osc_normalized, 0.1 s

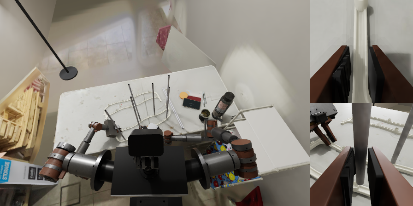R 369 104 115, 56 75 -36, 80 -60 -1, 12. L 389 307 23, 18 -54 -83, -95 -30 -1, 15. Camera -151 -38 1366, 52 2 -85, -1 -100 -3

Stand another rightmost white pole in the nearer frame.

[0.001, 0.009, 0.002, 0.000, 0.000, 0.000, 0.82, 0.000, 0.000, 0.000, 0.000, 0.000, 0.000, 0.78]
